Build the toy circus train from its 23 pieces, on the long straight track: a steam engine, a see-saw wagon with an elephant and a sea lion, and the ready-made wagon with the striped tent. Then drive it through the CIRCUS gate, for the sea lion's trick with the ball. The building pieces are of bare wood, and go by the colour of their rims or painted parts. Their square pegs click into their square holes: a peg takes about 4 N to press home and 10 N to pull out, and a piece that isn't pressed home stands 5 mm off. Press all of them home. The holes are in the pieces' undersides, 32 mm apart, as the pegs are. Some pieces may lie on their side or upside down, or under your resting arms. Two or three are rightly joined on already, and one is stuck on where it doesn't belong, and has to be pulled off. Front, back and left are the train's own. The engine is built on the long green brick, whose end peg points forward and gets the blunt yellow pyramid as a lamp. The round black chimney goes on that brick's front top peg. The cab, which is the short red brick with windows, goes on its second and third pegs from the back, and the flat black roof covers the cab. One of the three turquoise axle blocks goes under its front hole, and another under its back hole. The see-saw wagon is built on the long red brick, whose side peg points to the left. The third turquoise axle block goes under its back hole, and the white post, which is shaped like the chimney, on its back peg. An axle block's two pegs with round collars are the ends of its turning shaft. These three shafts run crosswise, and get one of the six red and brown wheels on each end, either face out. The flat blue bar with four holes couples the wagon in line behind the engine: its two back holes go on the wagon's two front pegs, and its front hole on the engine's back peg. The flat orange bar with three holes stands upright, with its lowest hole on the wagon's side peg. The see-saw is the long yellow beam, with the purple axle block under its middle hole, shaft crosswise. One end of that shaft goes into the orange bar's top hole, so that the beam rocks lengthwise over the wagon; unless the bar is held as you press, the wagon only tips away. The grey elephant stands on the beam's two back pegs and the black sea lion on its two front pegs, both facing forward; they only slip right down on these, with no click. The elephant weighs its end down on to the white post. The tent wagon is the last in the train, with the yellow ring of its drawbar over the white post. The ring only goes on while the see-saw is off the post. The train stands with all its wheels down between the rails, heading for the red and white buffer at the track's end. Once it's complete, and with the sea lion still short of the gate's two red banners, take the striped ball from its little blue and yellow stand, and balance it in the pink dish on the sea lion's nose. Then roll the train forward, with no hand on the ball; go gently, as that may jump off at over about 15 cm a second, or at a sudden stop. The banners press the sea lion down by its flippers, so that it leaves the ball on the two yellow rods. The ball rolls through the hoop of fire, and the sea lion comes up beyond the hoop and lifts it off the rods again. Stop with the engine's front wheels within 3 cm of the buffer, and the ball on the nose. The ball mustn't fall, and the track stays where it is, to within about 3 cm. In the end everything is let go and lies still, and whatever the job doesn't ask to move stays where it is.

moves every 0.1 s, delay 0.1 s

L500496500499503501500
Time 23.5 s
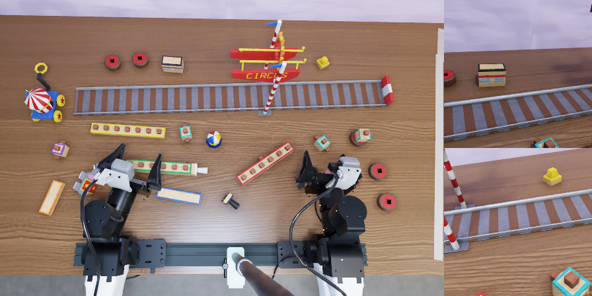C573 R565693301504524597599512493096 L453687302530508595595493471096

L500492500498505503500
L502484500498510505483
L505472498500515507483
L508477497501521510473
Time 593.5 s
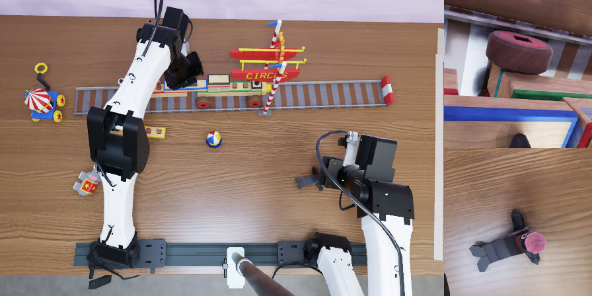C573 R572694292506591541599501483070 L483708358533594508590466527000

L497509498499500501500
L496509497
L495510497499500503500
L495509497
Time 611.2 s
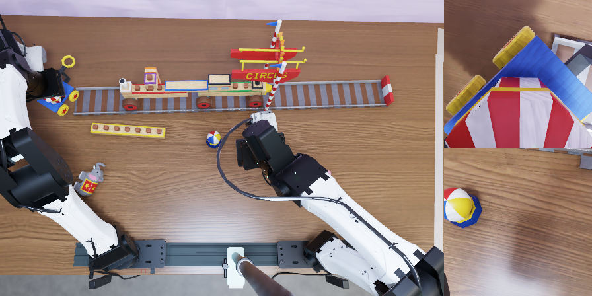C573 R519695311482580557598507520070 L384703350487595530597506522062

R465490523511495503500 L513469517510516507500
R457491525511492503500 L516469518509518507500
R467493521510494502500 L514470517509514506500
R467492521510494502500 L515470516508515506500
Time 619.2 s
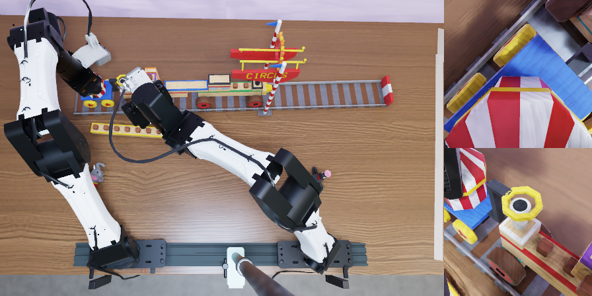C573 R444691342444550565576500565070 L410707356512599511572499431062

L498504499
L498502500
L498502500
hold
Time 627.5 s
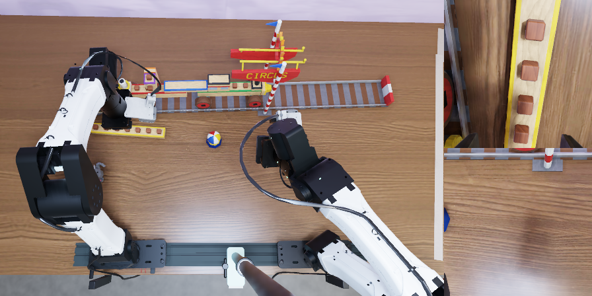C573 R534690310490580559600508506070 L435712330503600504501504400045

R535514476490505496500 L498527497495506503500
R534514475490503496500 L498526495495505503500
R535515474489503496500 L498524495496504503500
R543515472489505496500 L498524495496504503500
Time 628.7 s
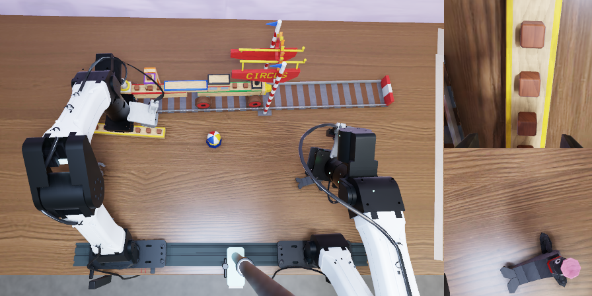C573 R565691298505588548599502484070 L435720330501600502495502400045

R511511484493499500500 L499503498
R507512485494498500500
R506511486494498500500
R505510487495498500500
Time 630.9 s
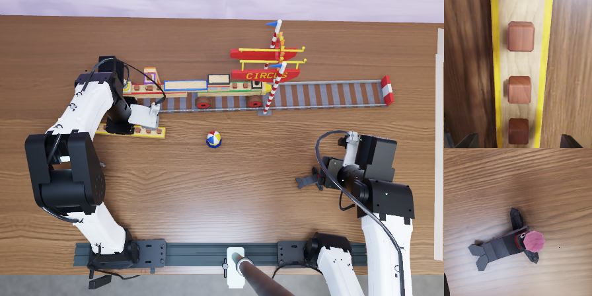C573 R572694292507591541599500483070 L434721330500600500494500400044

L501519499
L501520498
L501518499
L501516500
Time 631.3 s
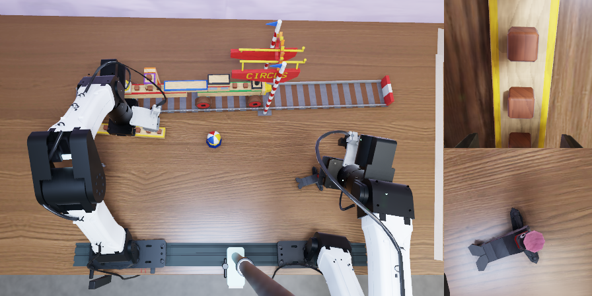C573 R572694292507591541599500483070 L434725329500600500494500400044

L501515500
L501513499
L501513498
L501513498
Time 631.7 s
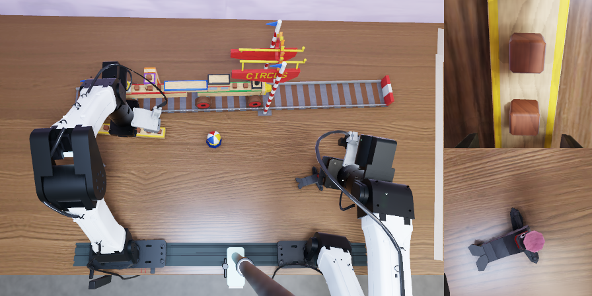C573 R572694292507591541599500483070 L434728330499600501494501400044

L501512498
L501510498
L501507498
L501506497
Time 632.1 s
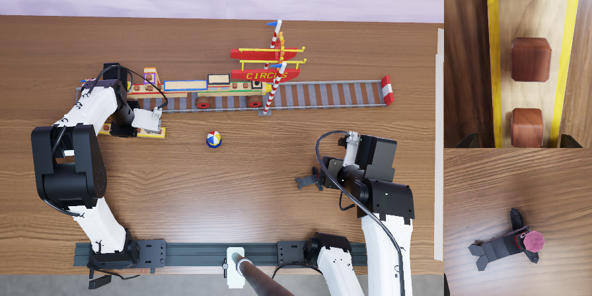C573 R572694292507591541599500483070 L434729330499600501494501400044

L501506497
L501506496
L501504497
hold
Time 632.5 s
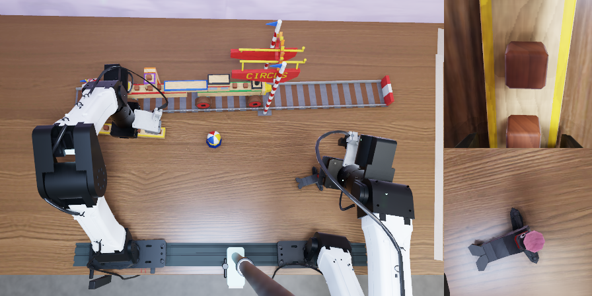C573 R572694292507591541599500483070 L434731330500600500494500400044

hold
L500499501500501499460
L500500500500501499460
L500500500500501499469
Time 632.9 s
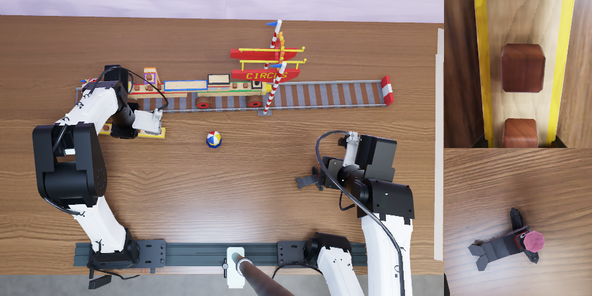C573 R572694292507591541599500483070 L434731329500600500494500400031

L500499500500501499470
L500499500500500499470
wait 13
R505500498500503500500 L501490500
R510500496500506500500 L501480500
R516500493500509500500 L503466500500501500490
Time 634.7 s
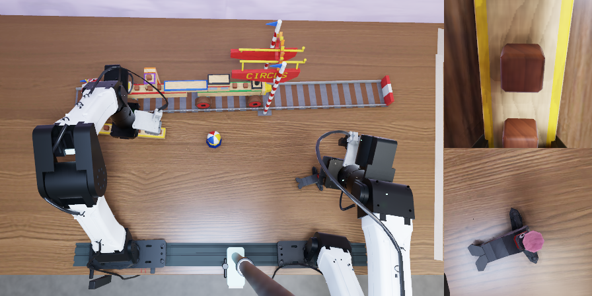C573 R573694292507591541598500482070 L435731329501600499493499400031

R519500491500511500500 L502454500
R515501491500509501500 L499454501503501503490
R515501491499509501500 L508453496503503504490
R516502490499510501500 L517457491502506504490
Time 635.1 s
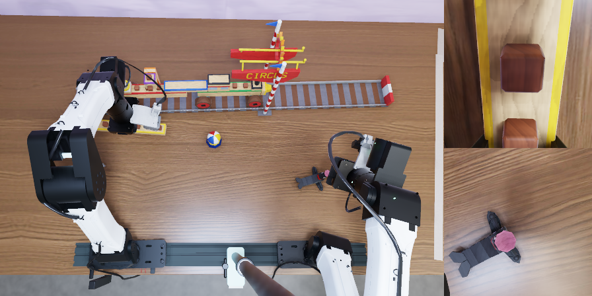C573 R579693290513590541595500470070 L437722329504600498492499400031

R518502488499512501500 L524458487501508504490
R512502490498508501500 L516466491502506504490
R512501490499508501500 L516466491503506504490
R513502490498509501500 L519467490503507504490
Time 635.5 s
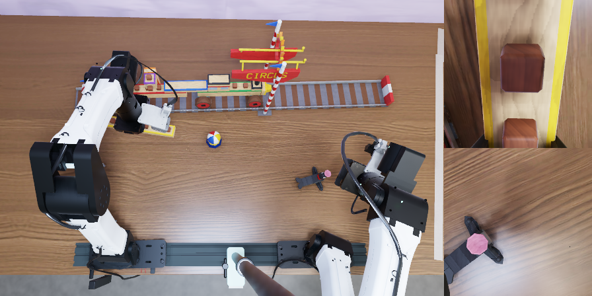C573 R585693288517590540591501459070 L445713326504600497483498402031

R517502488498511501500 L525464489504509504490
R512501491498508501500 L519468492504507504490
R510501492498507501500 L520470492504507504490
R510501492498507501500 L522473490504508504490
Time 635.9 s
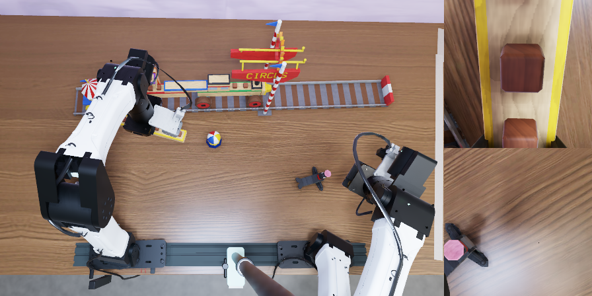C573 R590693285521590538586501449070 L454706323504600497472498404031

R513501491499508501500 L528473488504510504490
R510501493499506501500 L522476490505508504490
R508501495499505501500 L522477491505508503490
R507501496499504501500 L524479490505508503490
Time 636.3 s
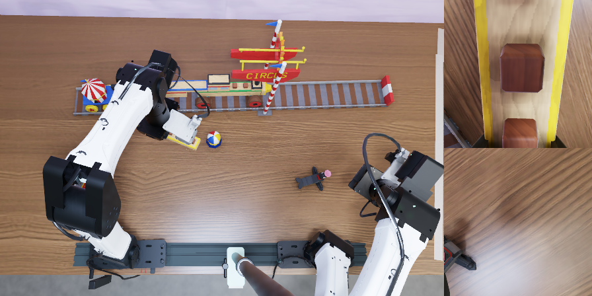C573 R594694283524590535581501442070 L464701318503600495460497409031

R509500496499505501500 L530479490506510503490
R507500497499504500500 L524481492506508503490
R505499499500503500500 L524482493506508503490
R505498499 L525483492506508502490
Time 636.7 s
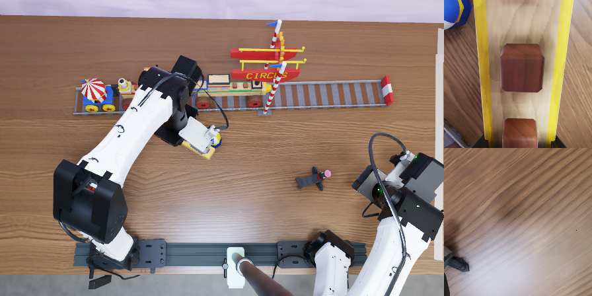C573 R596694281525591533579501438070 L475699314502600495448497415031

R506498499500503500500 L531484491506510502490
R505498499 L525487493506508502490
R503498501 L525490494505507503490
R503497501 L527494493504507503490
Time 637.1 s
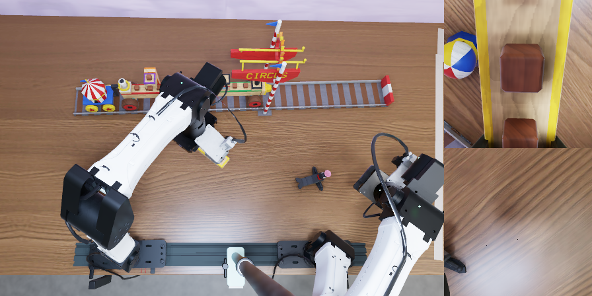C573 R597694280526591532577501436070 L485696310503600497437499423031

R503497501 L533495492504509503490
R502497502 L526498494504507503490
R502497502 L525500495504506503490
R502497502 L527501495504506503490
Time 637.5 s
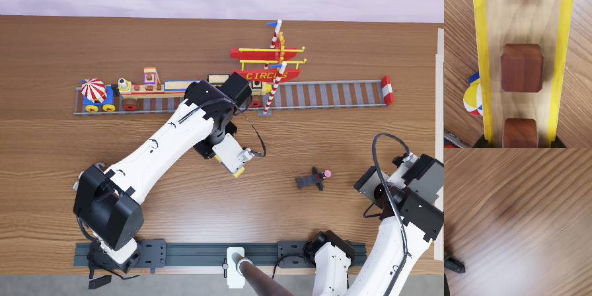C573 R597695280525591532577501436070 L496695305503600497428500431031

R502496502 L535502494504508503490
R501496502 L528502495504506503490
R501497501 L527504495504505503490
L527505495505505502490
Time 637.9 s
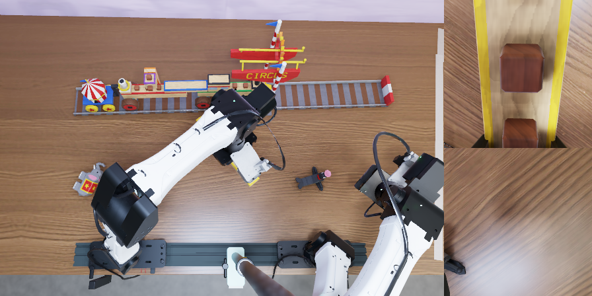C573 R597694281526591532577501436070 L507696301502600497420499439031

L534507494505506502490
L527506496505505502490
L528510497505504502490
L529513498505504501490
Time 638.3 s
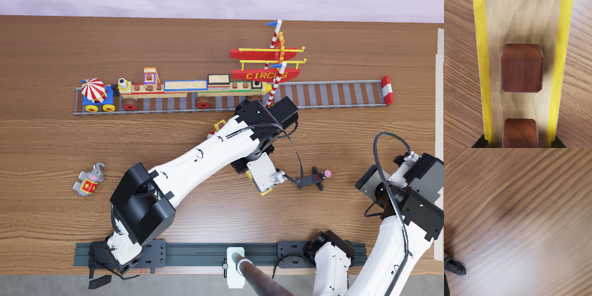C573 R597694281526591532577501436070 L517699297501600496415498447031

L535517498506505501490
L528513500506503500490
L528516499506503500490
L528518501506502500490
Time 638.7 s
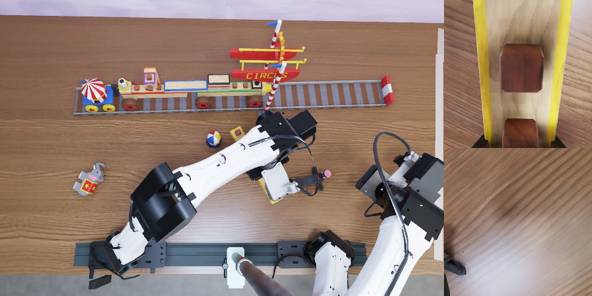C573 R597694281526591532577501436070 L526705293499600495411497454031

L534523501506503499490
L527519502506502499490
L523522502506501499490
L520521504506500499490
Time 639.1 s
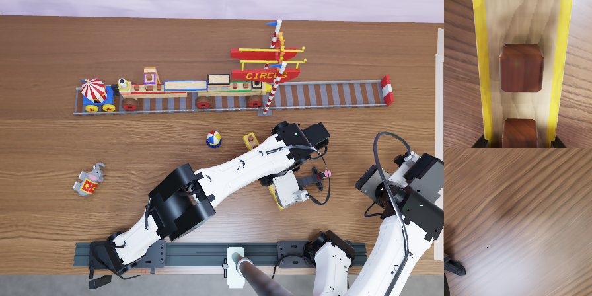C573 R597694281526591532577501436070 L533712290499600495409497459031

L520523505506500499490
L515519506506499499490
L511516507506499499490
L508513508506498498490
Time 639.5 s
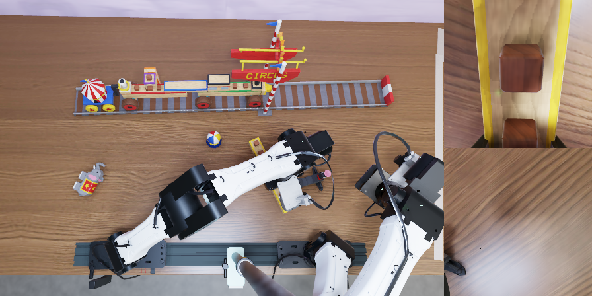C573 R597694281526591532577501436070 L537719289499600495408497461031

L504515508506498499490
L501518507505497501490
L501516507505497501490
L502513507505498501490
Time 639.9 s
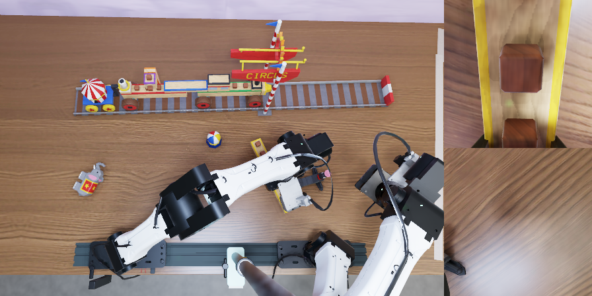C573 R597694281526591532577501436070 L539721289501600496408499461031

L501513507505498501490
L500514506505498502490
L499515506504498502490
L499514506504498502490
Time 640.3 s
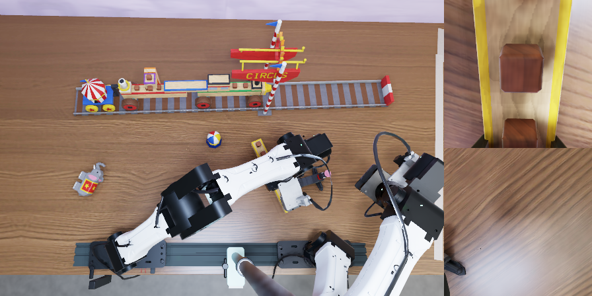C573 R597694281526591532577501436070 L539724290501600497408500461031

L499511506505498502490
L499508506505498502490
L499507505505498502490
L498507505504498502490
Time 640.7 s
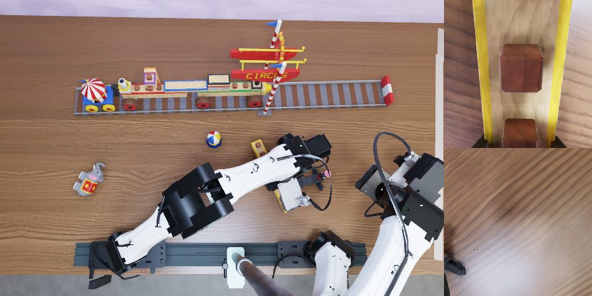C573 R597694281526591532577501436070 L539725290501600497408500461031

L498506505504498502490
L498506505504498502490
L498504505504498502490
L499502503503499501490
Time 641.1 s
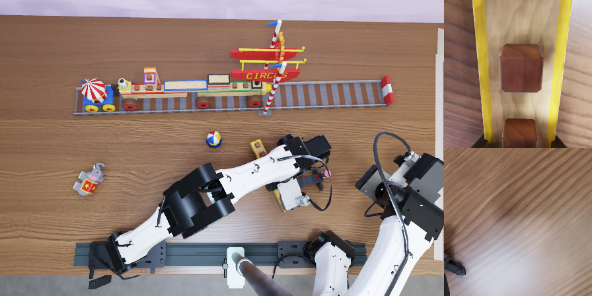C573 R597694281526591532577501436070 L539727290500600499409500459031

L499500502
hold
hold
hold
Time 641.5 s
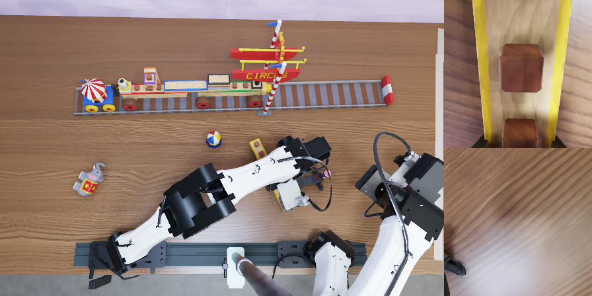C573 R597694281526591532577501436070 L539727291499600501409500459031

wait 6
L501502500
L501505500
L501505500
L501507500
L501508500
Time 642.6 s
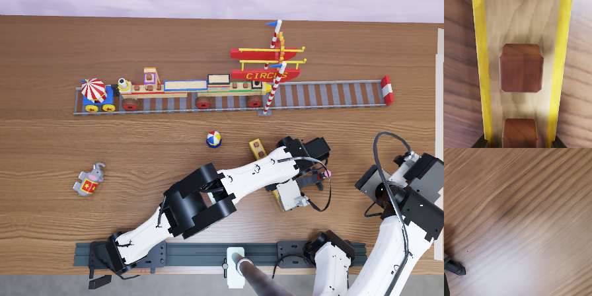C573 R597694281526591533577501436070 L539728291499600501409500459031

L501509500
L501509500
L502507500499500500518
L501506500499500500518
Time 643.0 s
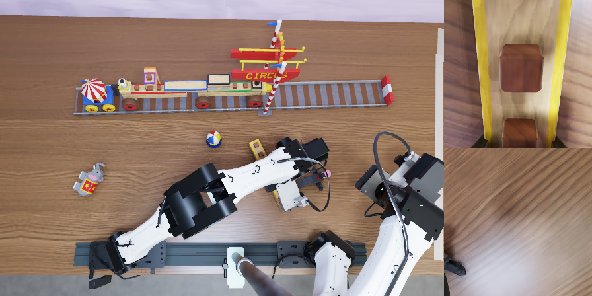C573 R597694281526591533577501436070 L539729291500600501409501459031

L501506500499500500517
L501506500
L500506499
L500506499
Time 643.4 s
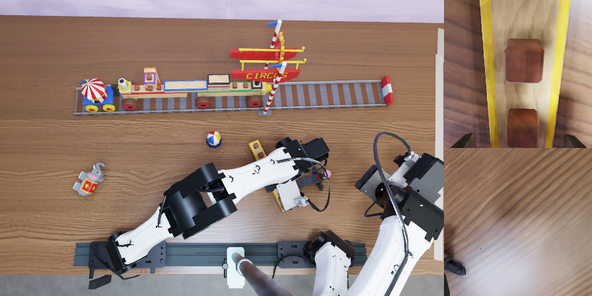C573 R597694281526591533577501436070 L539729291500600502409501459048

L500505499
L500503499
hold
hold
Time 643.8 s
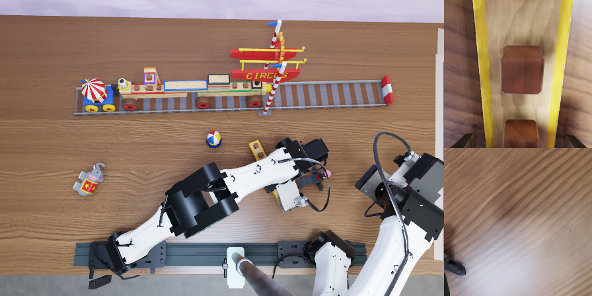C573 R597694281526591533577501436070 L539731291500600501409500459048

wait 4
R497501501499497499500 L500489500
R495502502498494499500 L500479500
R491503503497489498489 L500464500500498499500
R488505503495486497489 L501451500501496498500
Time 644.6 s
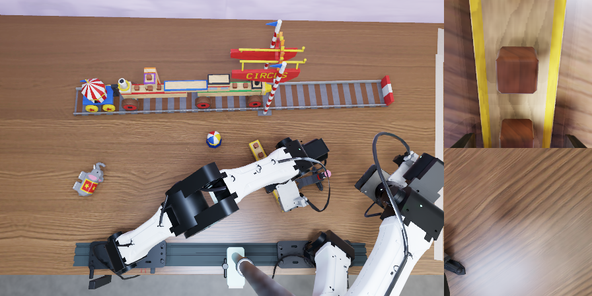C573 R597694281526591533578500438068 L539730291499600500409499459048

R489505502495487498494 L500453500501496498500
R489507500493486497488 L486453499502490497500
R488508499492484497488 L473453500502484495500
R488508499493485497493 L472459499502484495500
